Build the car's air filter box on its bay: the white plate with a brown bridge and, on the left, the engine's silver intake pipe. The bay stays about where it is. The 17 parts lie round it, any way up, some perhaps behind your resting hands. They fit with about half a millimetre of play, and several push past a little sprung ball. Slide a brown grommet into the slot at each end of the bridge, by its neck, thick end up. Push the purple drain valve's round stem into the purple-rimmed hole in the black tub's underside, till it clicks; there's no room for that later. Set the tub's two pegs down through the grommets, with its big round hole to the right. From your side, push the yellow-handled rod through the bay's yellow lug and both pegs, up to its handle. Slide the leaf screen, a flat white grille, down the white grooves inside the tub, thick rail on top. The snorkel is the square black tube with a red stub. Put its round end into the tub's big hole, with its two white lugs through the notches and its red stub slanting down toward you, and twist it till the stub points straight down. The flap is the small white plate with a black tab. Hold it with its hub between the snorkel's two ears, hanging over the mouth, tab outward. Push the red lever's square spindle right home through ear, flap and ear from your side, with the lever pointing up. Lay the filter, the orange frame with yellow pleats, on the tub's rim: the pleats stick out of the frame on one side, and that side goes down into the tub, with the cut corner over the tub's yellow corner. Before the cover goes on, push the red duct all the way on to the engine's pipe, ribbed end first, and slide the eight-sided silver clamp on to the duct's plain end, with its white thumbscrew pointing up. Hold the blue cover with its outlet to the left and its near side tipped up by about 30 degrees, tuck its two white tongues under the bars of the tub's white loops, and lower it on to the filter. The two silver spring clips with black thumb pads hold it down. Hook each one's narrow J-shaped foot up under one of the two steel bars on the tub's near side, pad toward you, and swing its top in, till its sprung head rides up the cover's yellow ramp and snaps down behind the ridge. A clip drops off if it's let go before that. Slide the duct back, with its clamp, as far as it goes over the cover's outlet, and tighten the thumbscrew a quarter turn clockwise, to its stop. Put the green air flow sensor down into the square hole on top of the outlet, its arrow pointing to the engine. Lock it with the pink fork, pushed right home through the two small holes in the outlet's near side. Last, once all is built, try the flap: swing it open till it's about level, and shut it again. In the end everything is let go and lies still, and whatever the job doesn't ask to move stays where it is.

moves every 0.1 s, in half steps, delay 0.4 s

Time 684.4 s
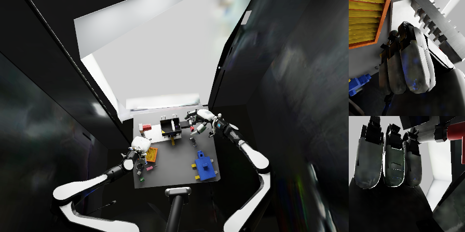C564 R518776367405504470529494405088 L455785330550586492516501599090

R500502500500500500460
R500500500500500500460
hold
hold
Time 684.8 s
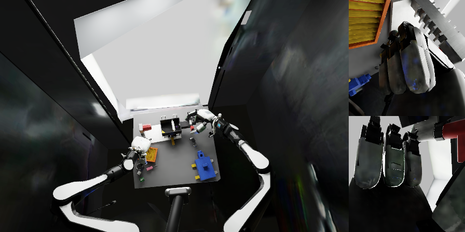C564 R518775367404504471529494405072 L455785330550586492516501599090

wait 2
R499502498500500500524 L498514501
R497502500500500500524 L498528501
R500500500500500500521 L497532502
R500500500500500500512 L498528501
R515500504500500500508 L498524501
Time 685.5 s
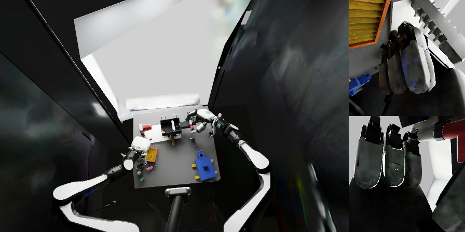C564 R518775367404504471529494405072 L456786330551586492515500599090

R525500506500500500506 L498522501
R529502508500500500505 L497516502
R526500508 L498508504
R520500507 L498502504
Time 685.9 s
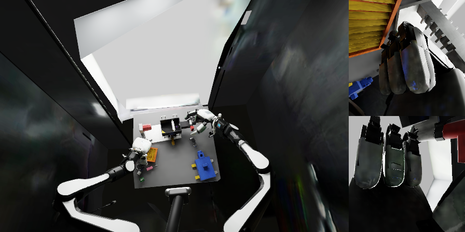C564 R518775368404503471529494405086 L456791330551586491516501599090

R516500505
R515500504
R515500504 L497498502
R514500502
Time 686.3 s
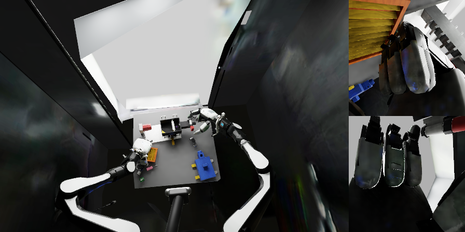C564 R523775369404503471529494404087 L456793330550586491516501599090

R510500503 L497498502502498499460
L500498503502498499460
L498500501501500502460
L498500501501500502460
